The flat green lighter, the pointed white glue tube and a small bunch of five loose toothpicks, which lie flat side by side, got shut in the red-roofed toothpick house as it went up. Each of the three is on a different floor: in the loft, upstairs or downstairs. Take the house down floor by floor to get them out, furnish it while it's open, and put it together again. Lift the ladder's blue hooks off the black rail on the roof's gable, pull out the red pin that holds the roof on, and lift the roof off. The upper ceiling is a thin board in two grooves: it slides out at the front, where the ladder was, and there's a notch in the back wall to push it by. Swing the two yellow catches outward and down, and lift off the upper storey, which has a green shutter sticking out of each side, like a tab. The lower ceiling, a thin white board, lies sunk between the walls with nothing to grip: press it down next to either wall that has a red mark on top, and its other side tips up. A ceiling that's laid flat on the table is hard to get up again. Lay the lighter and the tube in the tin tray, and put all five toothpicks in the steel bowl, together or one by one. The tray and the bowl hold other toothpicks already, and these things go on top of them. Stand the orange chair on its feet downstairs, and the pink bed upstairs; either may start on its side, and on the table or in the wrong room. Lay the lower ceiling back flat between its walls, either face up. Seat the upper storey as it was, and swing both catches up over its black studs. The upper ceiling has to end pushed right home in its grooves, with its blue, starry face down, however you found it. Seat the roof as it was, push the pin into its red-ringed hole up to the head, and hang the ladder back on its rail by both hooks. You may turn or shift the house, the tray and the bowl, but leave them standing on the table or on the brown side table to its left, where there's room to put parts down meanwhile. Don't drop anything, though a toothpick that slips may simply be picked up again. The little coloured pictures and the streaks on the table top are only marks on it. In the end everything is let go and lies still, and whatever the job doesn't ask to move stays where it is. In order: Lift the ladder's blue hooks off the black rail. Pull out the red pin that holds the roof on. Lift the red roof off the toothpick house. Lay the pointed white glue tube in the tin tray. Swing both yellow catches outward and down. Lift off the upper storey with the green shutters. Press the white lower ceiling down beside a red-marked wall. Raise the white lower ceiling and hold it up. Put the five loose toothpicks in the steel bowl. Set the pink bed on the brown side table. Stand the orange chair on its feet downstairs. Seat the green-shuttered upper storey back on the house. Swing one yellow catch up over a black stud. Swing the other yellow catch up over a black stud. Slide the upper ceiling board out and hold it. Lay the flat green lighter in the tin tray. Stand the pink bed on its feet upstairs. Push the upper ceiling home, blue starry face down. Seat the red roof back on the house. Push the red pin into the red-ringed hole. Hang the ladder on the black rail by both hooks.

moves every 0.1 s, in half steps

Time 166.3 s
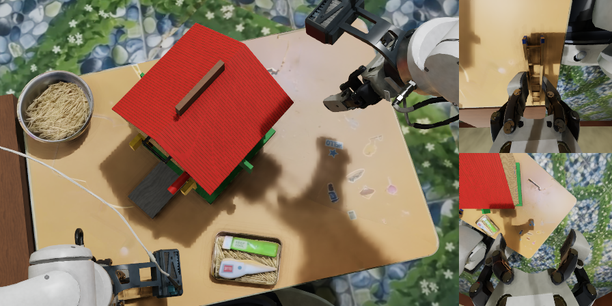C576 R540682322468590529566499575113e624622261 L456737251509600501514499401026e386648212

L502500498498500500489
L500502500500500500489
L500484500
L500464500
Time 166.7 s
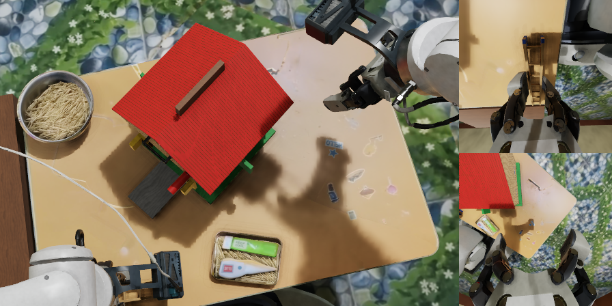C576 R540682322468590529566499575113e624622261 L456736250509600500514499401026e386648212

L499438504
L499424508
L501450508e489472509
L501480508e495484509
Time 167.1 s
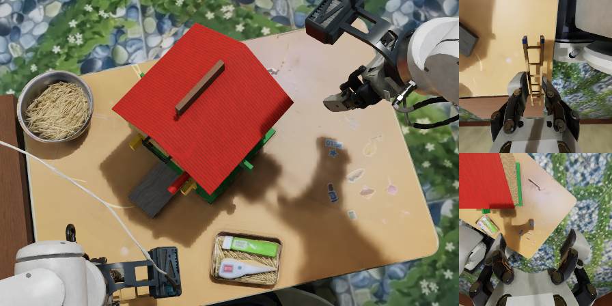C576 R540682322468590529566499575113e624622261 L456725251510600501514499401026e383643213

hold
hold
hold
L507488523511490481490
L514478546521480462490
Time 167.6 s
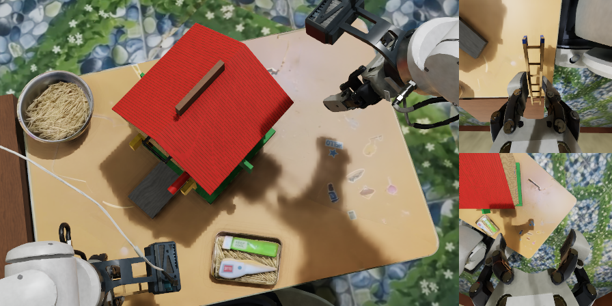C576 R540682322468590529566499575113e624622261 L458724253516599504516501401026e382641212

L507474557524474459490
L509472558524474457490
L508472560524472457490
L506476559524472457490
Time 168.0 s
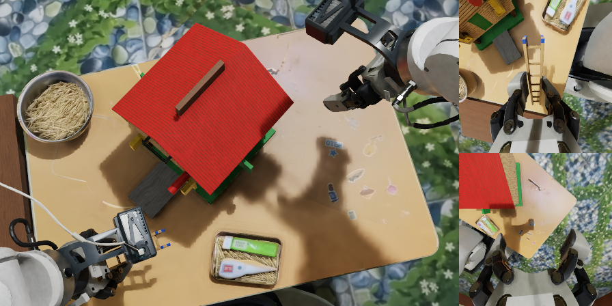C576 R540682322468590529566499575113e624622261 L462716267548583530539510409026e378631202

L508474562526472453490
L508474562527470451490
L508476564527470451490
L511474566527470447490
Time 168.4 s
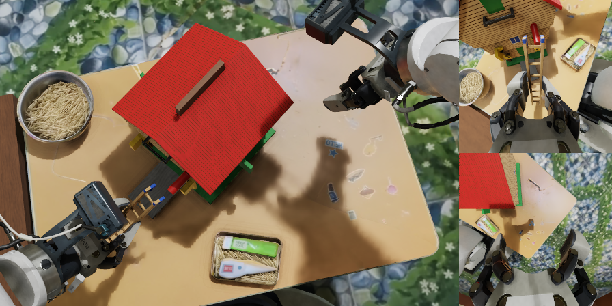C576 R540682322468590529566499575113e624622261 L465708281564551557562509422026e378632198

L513474568529468445490
L513474568529468445490
L509490538514482468490
L501506510503494492490
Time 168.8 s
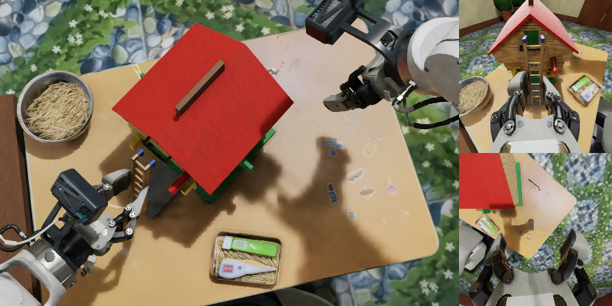C576 R540682322468590529566499575113e624622261 L468703291564522573575500434026e382643199

L498502502
hold
hold
hold
L507502511
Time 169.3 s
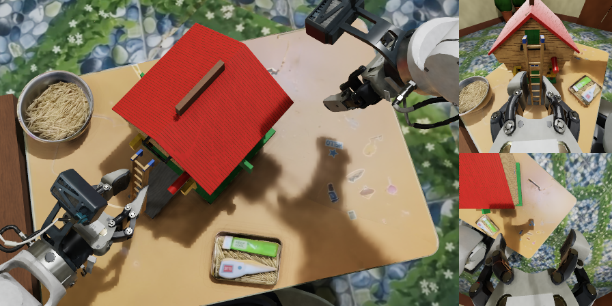C576 R540682322468590529566499575113e624622261 L468703292564522574575501434026e382643199

L514504520502500498490
L517504526
L515504526
L508506517
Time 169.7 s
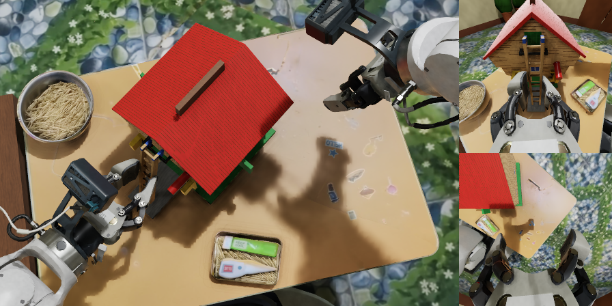C576 R540682322468590529566499575113e624622261 L471705296564521574575500434026e384647202

L503508506
L500512502
L500514500
L500518498
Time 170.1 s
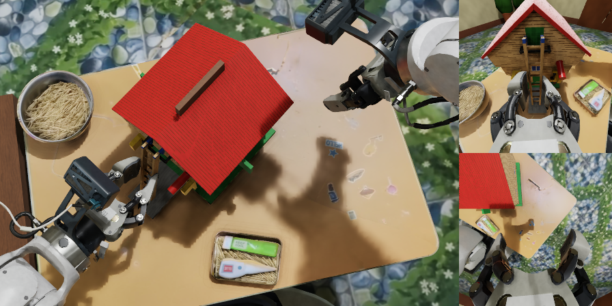C576 R540682322468590529566499575113e624622261 L471707297564520574576501434026e385649203

L501518496
L501514494500502500516
L501510494500502500516
L500506498498500500513
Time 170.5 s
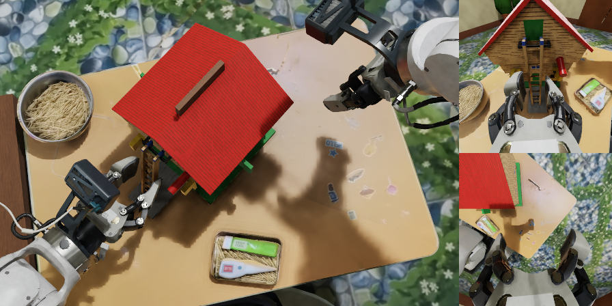C576 R540682322468590529566499575113e624622261 L471708296565519574575501434038e386650203

L500504498
hold
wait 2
L486496480
L472492466
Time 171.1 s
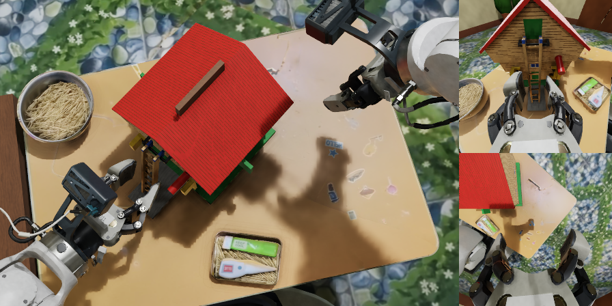C576 R540682322468590529566499575113e624622261 L470708295565520574575501434041e385649202

L468494466
L483496480
L486496484
L486494482
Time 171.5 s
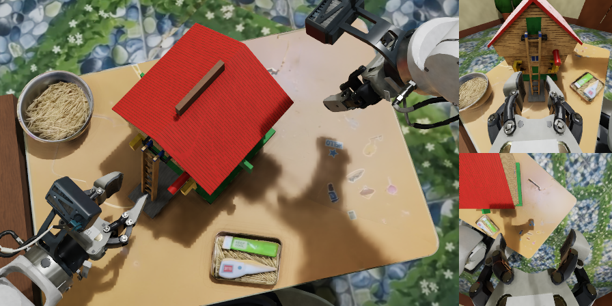C576 R540682322468590529566499575113e624622261 L465707290565520574575501434041e382644199

L484496482
L488498486
L487498488
L489498489
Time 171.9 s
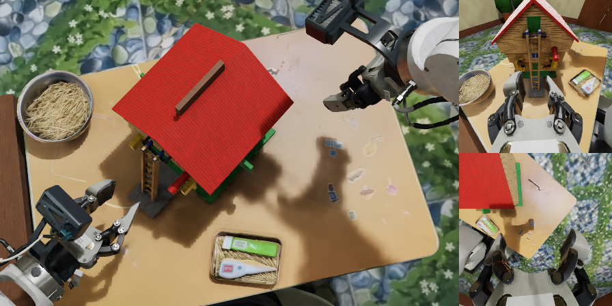C576 R540682322468590529566499575113e624622261 L463706287565520574575501434041e381641197

L489498489
L489498489
L493498491
L497500496
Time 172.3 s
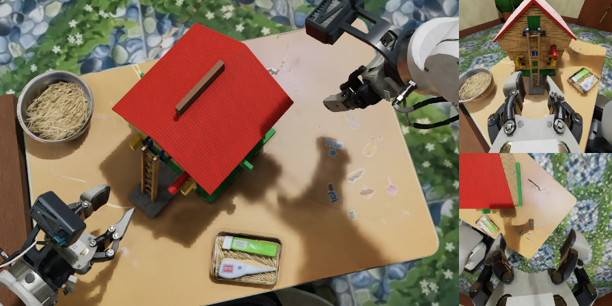C576 R540682322468590529566499575113e624622261 L461706285565520574575501434041e381639196

hold
hold
hold
hold
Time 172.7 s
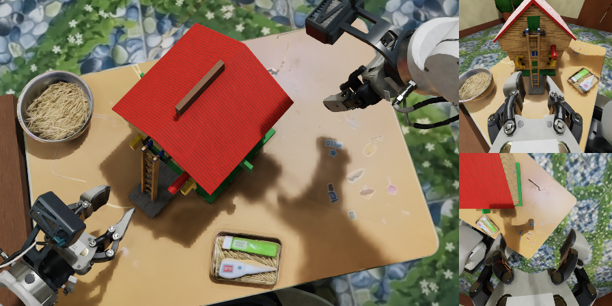C576 R540682322468590529566499575113e624622261 L461706285565520574575501434041e381639196

hold
hold
hold
hold
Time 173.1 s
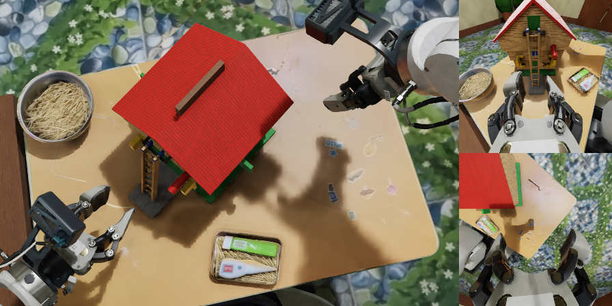C576 R540682322468590529566499575113e624622261 L461706285565520574575501434041e380639196

hold
hold
hold
hold
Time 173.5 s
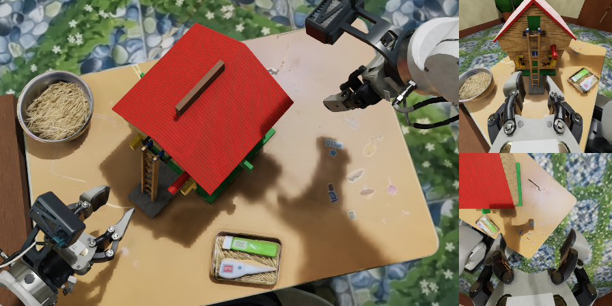C576 R540682322468590529566499575113e624622261 L461706285565520574575501434041e380639196

done
